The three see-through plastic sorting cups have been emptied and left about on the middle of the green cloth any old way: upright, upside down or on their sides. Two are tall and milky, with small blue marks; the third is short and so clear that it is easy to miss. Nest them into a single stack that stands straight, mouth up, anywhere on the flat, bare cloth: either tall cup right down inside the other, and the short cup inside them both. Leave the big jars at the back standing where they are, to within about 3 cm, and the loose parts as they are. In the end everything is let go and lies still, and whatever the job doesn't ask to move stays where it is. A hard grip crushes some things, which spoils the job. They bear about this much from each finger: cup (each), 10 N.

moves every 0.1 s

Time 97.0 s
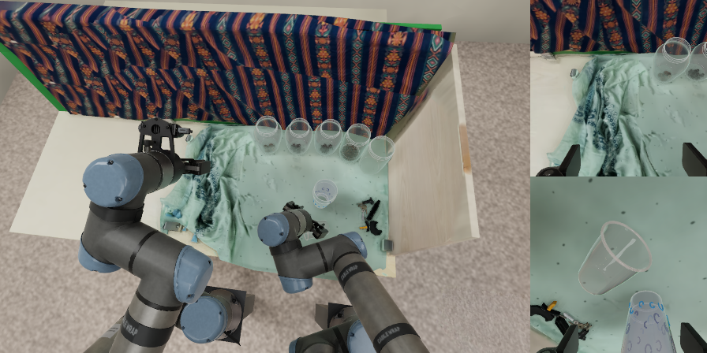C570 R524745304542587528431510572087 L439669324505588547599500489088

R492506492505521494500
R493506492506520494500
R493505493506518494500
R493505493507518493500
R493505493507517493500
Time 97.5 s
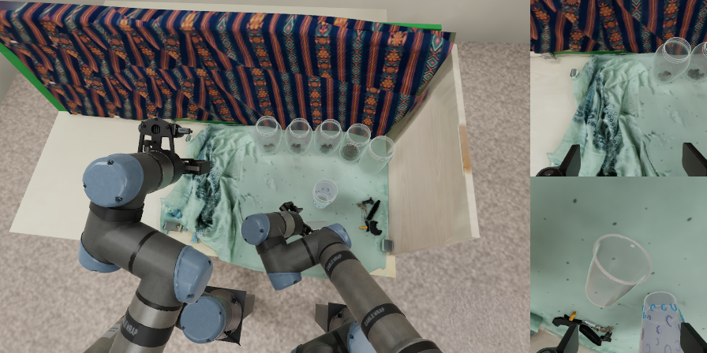C570 R522747301552582523448509585087 L439669324505588547599500489088

R494505494506516494500
R494504494506514494500
R495504495505513495500
R495503495505512495500
R496503496505511496500
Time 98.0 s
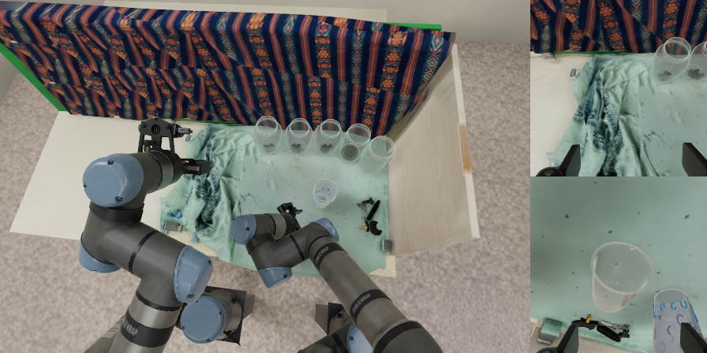C570 R520749299560578519462507592087 L439669324505588547599500489087

R496503496504510496500
R496503497504509497500
R496502497503508497500
R497502497503507497500
R497501498503506497500
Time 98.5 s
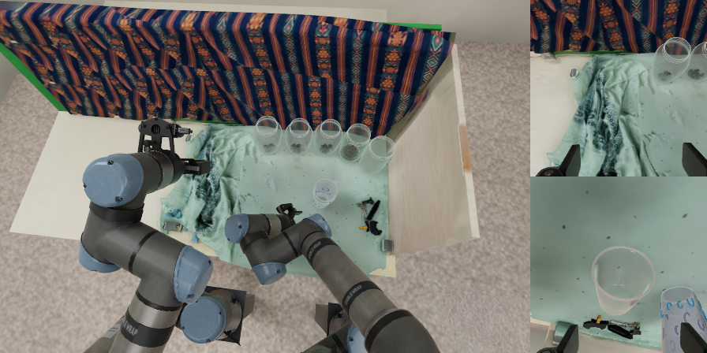C570 R519750298564575516470505595087 L439669324505588547599500489087

R498501498503505497500
R498501498502505498500
R498501498502505498500
R497501498502506498500
R497501498502506498500
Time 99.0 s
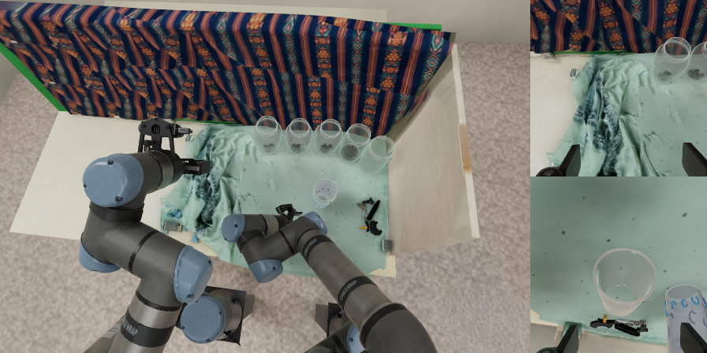C570 R518751297567573514476503597087 L439669324505588547599500489087

R497502498503506498500
R497502498503506498500
R497502498503505498500
R497501498502505497500
R498501499502504498500
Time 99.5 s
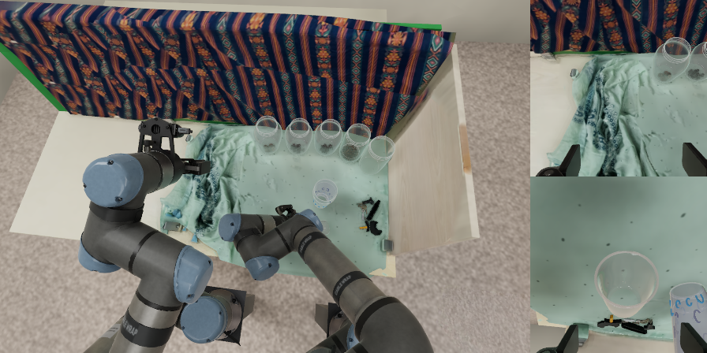C570 R518751297569571512482501598087 L439669324505588547599500489087

R499500500501503498500
hold
hold
hold
hold
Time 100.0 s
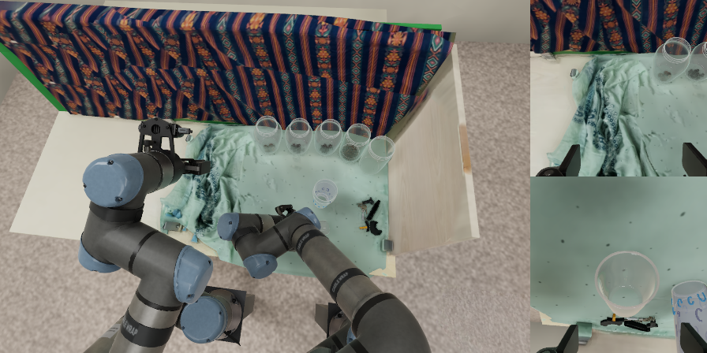C570 R518751296570570511484500599087 L439669324505588547599500489087

hold
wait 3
R506508502
R520524505
R535539506
R540542505
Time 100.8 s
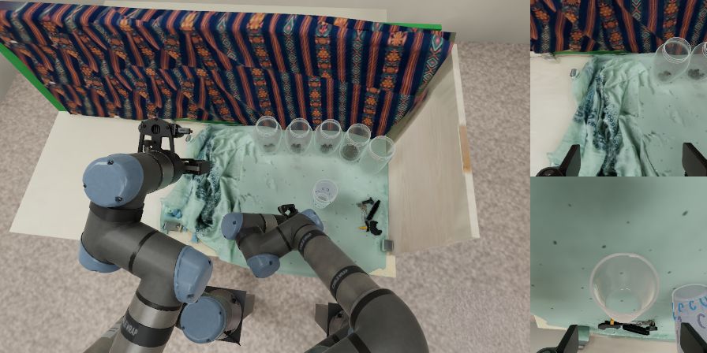C570 R521756298570570511484500599087 L439669324505588547599500489087

R533533503
R522521501
R513512499
R507506499
R504503499
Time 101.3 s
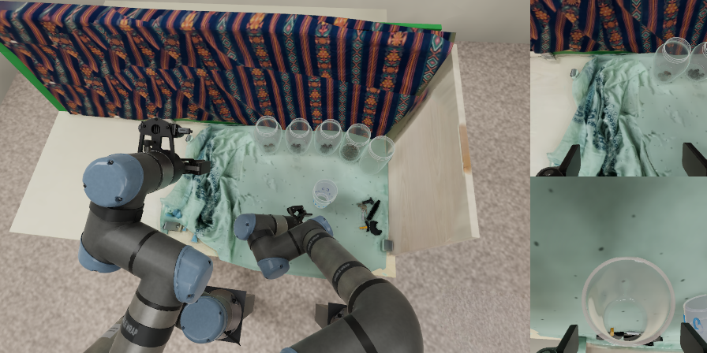C570 R527762298570570511484500599087 L439669324505588547599500489087

R502502499
hold
hold
hold
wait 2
R500499500500500500474
